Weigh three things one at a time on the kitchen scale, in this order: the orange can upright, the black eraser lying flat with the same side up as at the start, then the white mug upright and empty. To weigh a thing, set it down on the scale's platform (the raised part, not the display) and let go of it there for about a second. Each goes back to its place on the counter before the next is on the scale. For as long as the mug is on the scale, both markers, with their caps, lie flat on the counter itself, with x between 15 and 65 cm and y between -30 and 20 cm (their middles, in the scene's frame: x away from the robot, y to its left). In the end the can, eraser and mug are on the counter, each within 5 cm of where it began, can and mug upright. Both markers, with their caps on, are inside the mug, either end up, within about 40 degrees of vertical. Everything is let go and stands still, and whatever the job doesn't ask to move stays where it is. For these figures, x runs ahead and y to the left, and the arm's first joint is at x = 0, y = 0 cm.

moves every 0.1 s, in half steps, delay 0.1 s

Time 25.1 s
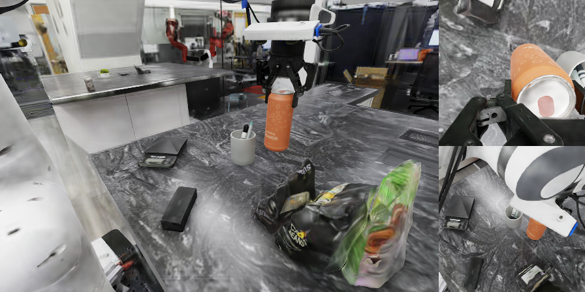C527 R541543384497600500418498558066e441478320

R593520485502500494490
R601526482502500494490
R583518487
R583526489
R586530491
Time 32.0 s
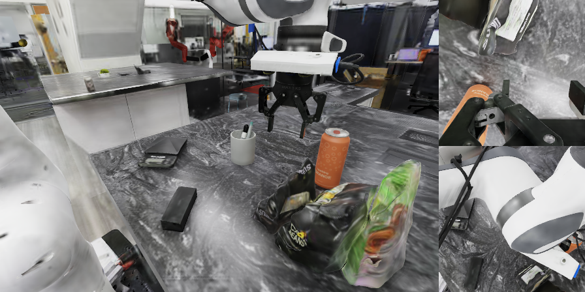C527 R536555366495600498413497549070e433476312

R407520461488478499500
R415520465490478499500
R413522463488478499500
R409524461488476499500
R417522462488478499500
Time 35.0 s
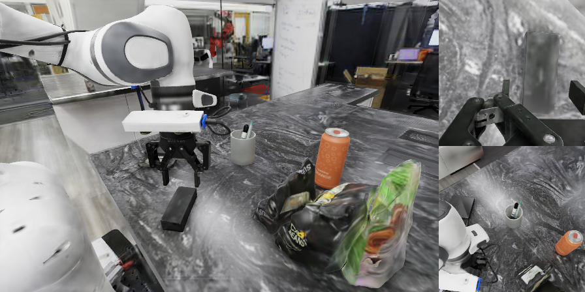C527 R476578351499599484401501515070e392490279

R484496495
R490498497
R494498496
R496500498
R496500498
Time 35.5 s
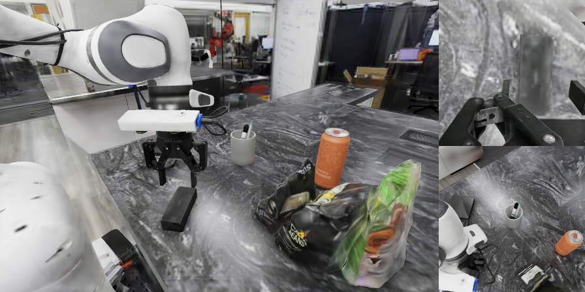C527 R474577350498598483401501516070e392491278

R496500498
R496500498
R496500498
R496500498
hold
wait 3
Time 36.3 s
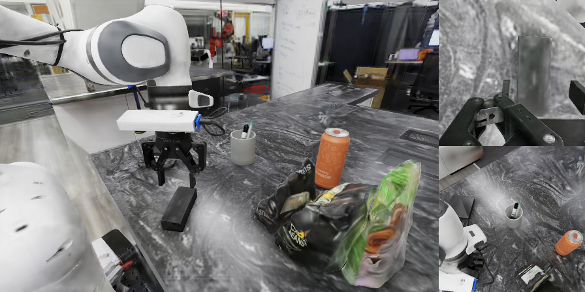C527 R473578350497598482401500517070e392491278

R500516500
R498534500
R498554500502502502500
R502562504
R507562507
R509556509
R509540511
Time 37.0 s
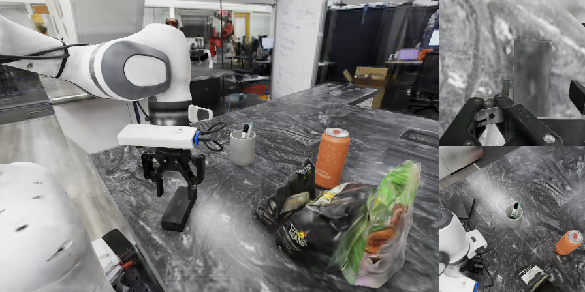C527 R472586349496598482402499518070e393491278

R511532511
R511528511
R513528511
R511530511
R511530511
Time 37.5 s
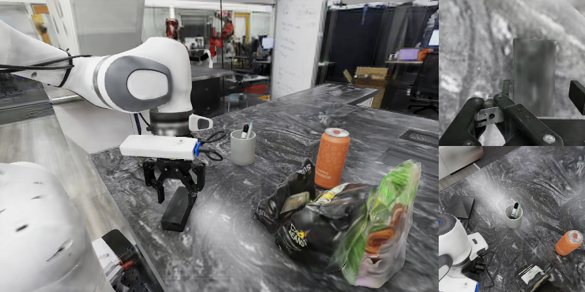C527 R472590349495598482402499518070e394490279

R511530511
R513526511
R513520511
R513514511
R513510509
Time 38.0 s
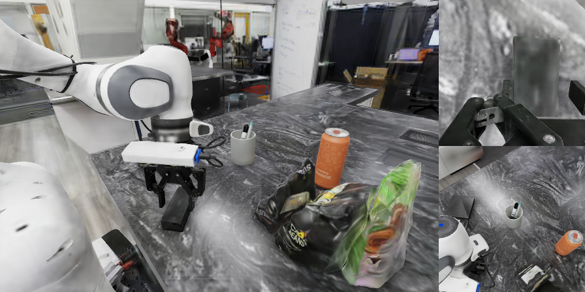C527 R472593349495598482402499518070e395489280

R513510509
R511508507
R508508505
R508506505
R508506505
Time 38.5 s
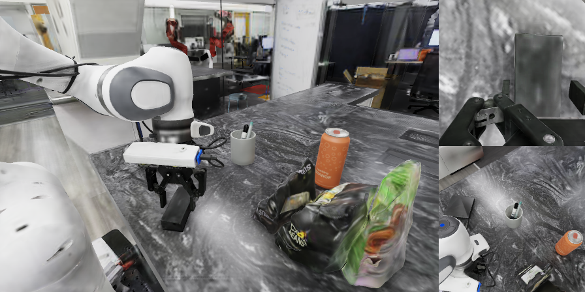C527 R472594350496598483402499518070e395488280

R508506505
R508506505
R508506505
R506506504
R504504502
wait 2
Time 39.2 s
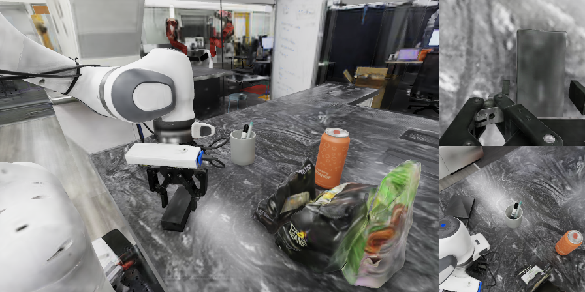C527 R473594350496599483402499518070e396488281

hold
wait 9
R502498498500500498460
R502498498500500498460
R502498498500500498460
R502498498500500498460
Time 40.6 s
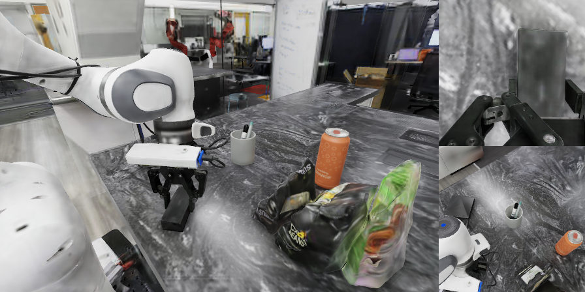C527 R473595350496599483402499518049e396488281

R502498498500500498460
R500498498500500498460
R500500498500500500460
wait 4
R498488500
R498476500
R495468512
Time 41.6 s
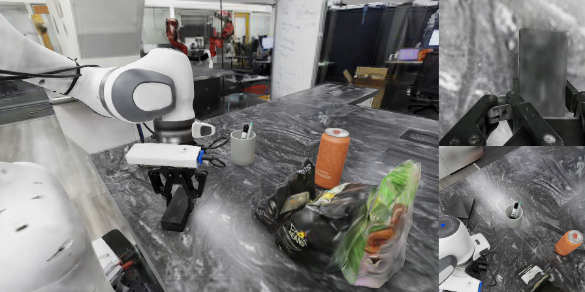C527 R473594350497599483402500518049e396488281

R490462525
R482456550
R473454570
R471462563494502504490
R466466573495502508490
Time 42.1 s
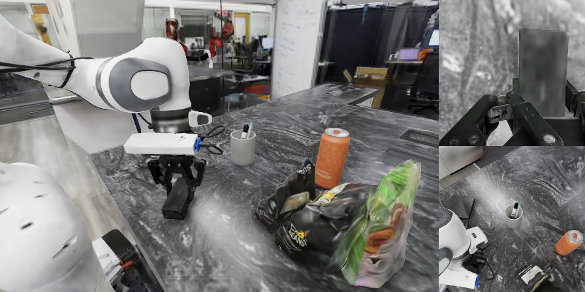C527 R473589357501599485402503517049e397488280

R464470581495502508490
R464472581495502510490
R461472589495502510490
R459474596493502511490
R461476589493502511490
